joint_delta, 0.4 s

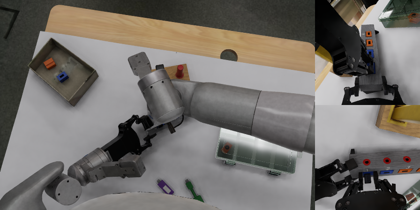R joints 66 11 -101 -87 140 41 -66, 313 44 65, 2 2 -100, 59 -81 0, 21. L joints 25 34 32 -97 21 -12 2, 296 76 42, 71 -60 -36, -69 -52 -50, 44. Camera 134 17 944, 24 4 -97, 18 -98 0

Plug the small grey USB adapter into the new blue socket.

R501504501490504496494502 L500500500500500500500456
